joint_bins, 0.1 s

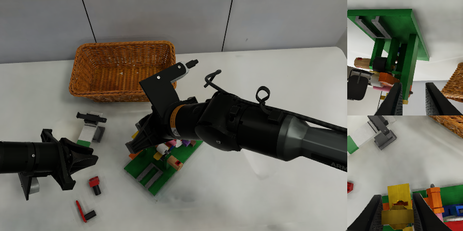R joints 54 92 -63 -6 22 19, 282 46 194, 44 51 -74, 63 -76 -15, 24. L joints 12 89 -32 -64 55 -68, 251 181 119, 22 -72 -66, 85 47 -23, 19. Camera -1 15 684, 52 -4 -85, -9 -100 0

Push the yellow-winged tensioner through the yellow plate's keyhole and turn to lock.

129 129 130 119 126 134 0 128 128 128 128 128 128 46
